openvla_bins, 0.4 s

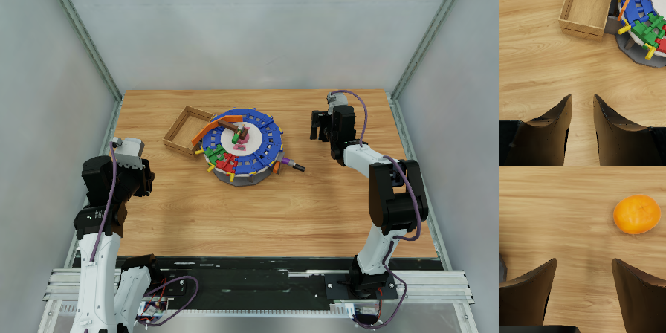R 255 -138 1047, -9 -53 85, 100 -7 6, 71. L -289 22 839, 16 -49 86, 98 15 -9, 26. Camera 941, -2 -50 -86

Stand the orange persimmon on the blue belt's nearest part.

147 115 150 123 153 167 222 108 137 120 124 125 126 79
